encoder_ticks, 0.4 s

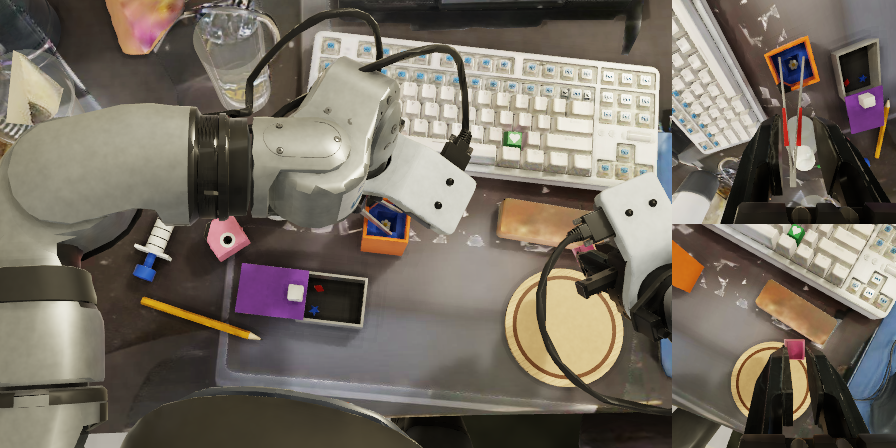R joints -15 -76 10 -24 75 58 2, 252 -211 89, 42 26 -87, 52 -86 0, 13. L joints -100 31 -85 -2 -20 59 -67, 275 4 118, 0 -6 -100, -94 34 -2, 25. Camera 100 0 729, 23 3 -97, 14 -99 0
1873,1181,2167,1778,2902,2712,2068,13,909,2398,1076,2024,1826,2723,1280,25

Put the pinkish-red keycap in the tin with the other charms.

1873,1181,2167,1778,2902,2712,2068,0,910,2398,1076,2024,1826,2720,1281,15
